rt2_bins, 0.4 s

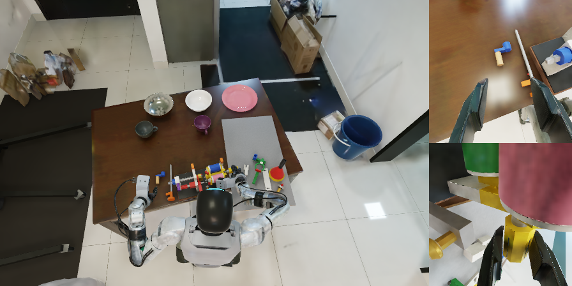R 355 -80 89, 82 28 -51, 48 15 86, 27. L 207 297 150, 79 -6 -62, -7 -100 1, 49. Camera -181 -16 1235, 51 3 -86, 7 -100 0

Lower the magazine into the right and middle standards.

0 130 129 123 130 123 127 205 128 128 128 128 128 128 96
